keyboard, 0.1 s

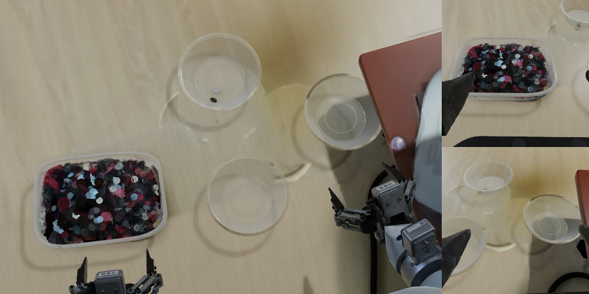R 232 1193 280, -33 56 76, 91 -4 42, 101. L -175 1198 147, -11 58 81, 99 -1 14, 101. Camera 1428, 0 96 27, 100 0 0

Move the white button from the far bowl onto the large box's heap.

R> a9 f7 w8 k1 l1 x14 L> a5 s3 x14
